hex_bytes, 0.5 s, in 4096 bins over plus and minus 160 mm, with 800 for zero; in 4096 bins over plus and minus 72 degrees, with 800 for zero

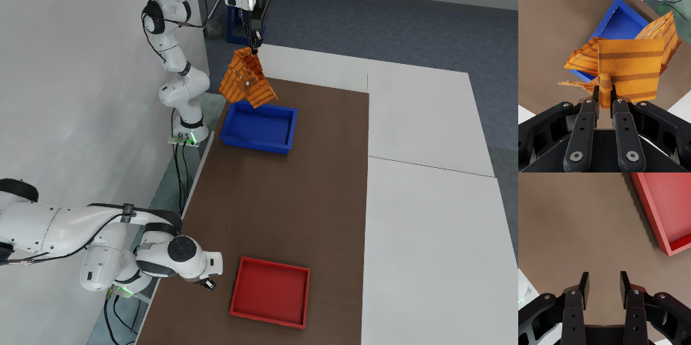R -192 1102 251, 0 100 0, 79 0 -61, 37. L -17 729 1021, 2 100 -3, -41 4 91, 14. Camera 1270, 1 84 54, 100 -1 0

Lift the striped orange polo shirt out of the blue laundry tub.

8008008008008008009358207E68E07DE6E8800FF9
